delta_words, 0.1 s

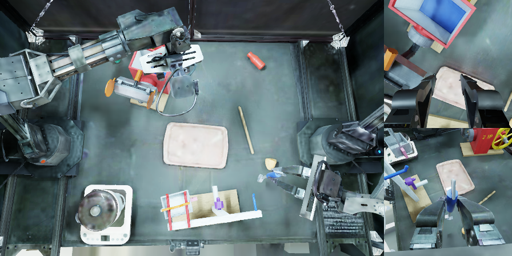R 238 633 21, -81 50 32, 36 -1 93, 15. L -38 631 292, -7 99 -9, 95 10 30, 33. Camera 850, 4 97 22, 100 -4 0

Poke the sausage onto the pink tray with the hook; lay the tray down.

R right 0 close 15 L right 29 down 23 near 8 tipaway 1 ccw 10 tipright 1 open 1
